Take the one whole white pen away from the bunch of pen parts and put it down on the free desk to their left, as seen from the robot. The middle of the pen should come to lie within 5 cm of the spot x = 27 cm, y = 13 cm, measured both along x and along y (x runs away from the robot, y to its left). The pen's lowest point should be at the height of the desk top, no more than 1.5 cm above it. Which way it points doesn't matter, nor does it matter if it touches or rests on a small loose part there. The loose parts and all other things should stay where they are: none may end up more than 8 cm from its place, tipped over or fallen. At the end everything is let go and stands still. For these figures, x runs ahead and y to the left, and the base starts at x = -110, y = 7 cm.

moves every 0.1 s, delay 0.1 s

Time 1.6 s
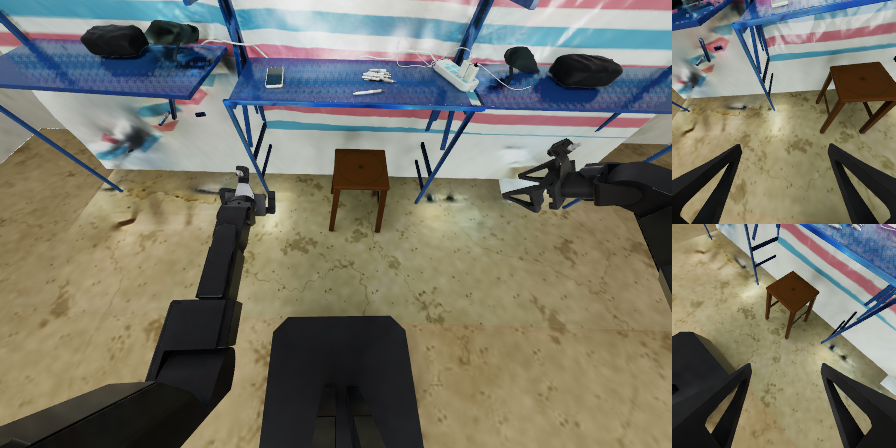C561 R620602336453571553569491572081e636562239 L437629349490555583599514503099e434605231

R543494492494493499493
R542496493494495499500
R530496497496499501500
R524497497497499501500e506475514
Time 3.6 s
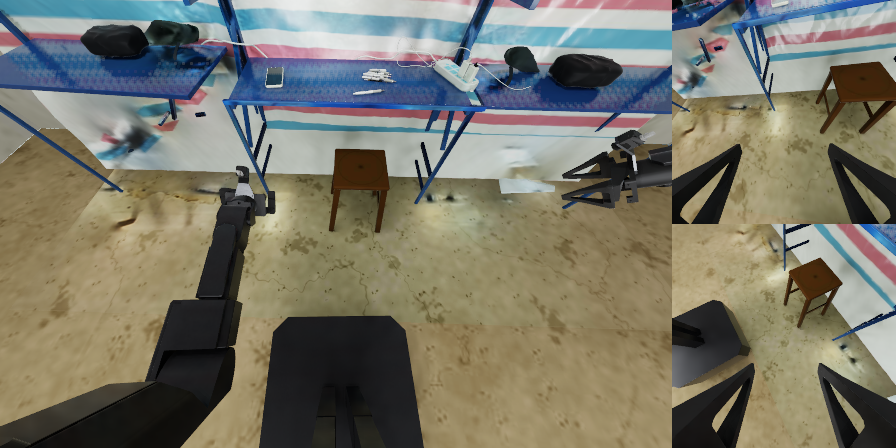C561 R642597331444576532550500587074e640533259 L437629349490555583599514503099e434605231

R503500499
R502500499
hold
B504497504
B509494508
B513492512
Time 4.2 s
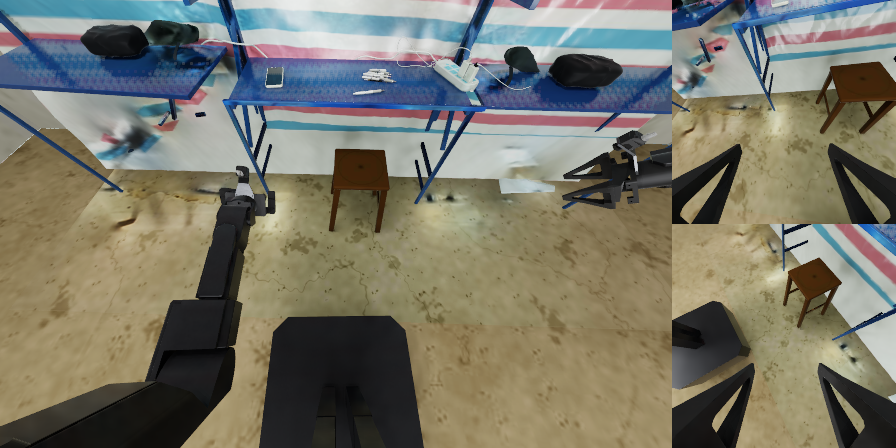C561 R643598331444576532550500586074e640533260 L437629349490555583599514503099e434605232

B516490513
B517489514
B518489515
B517489515
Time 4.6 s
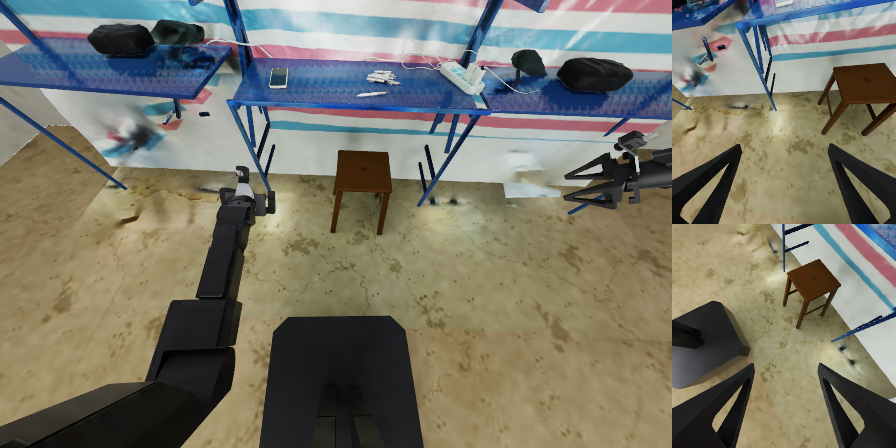C561 R643598331444576533551500586074e640533259 L437629349490555583599514503099e434605231

B518489514
B517489514
B517489514
B517489514
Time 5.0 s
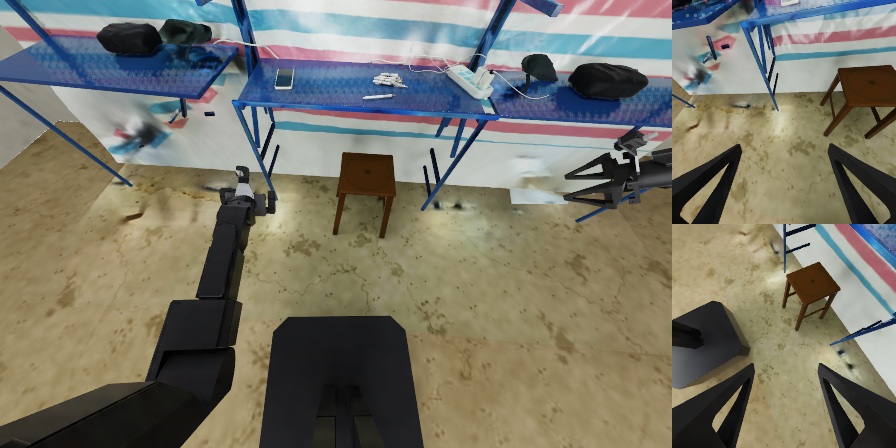C561 R643598331444576533551500586074e640533259 L437629349490555583599514503099e434605231

B517489514
B518489514
B518489514
B518489514
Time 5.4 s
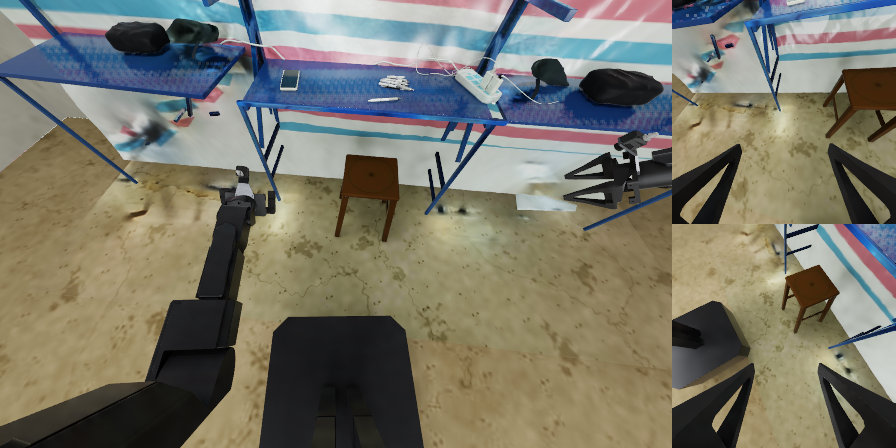C561 R643597331444576533551500586074e640533259 L437629349490555583599514503099e434605231

B518489514
B517488514
B517488514
B517488514
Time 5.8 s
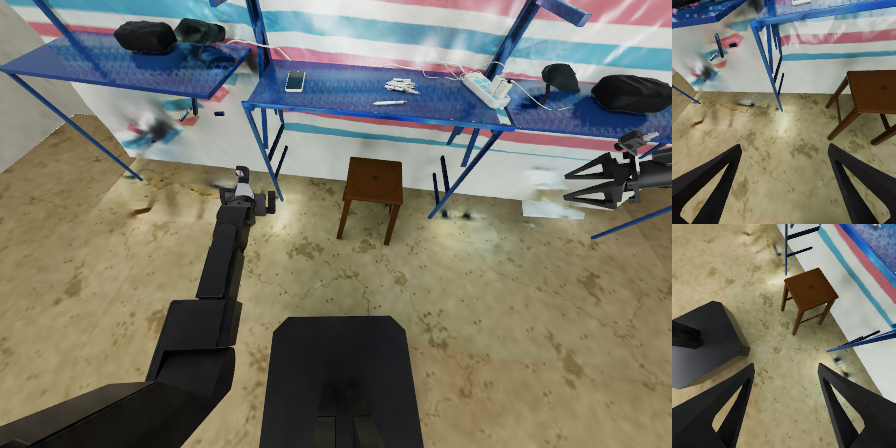C561 R643597331444576533550500586074e640533259 L437629349490555583599514503099e434605231

B517489514
B517489514
B517489514
B517489515
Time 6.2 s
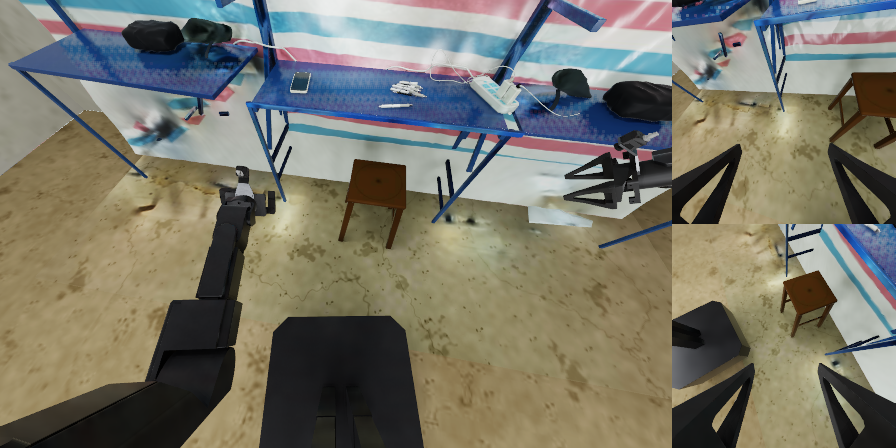C561 R643597331444576533551500586074e640533259 L437629349490555583599514503099e434605231

B517489515
B518489514
B518489514
B518489514
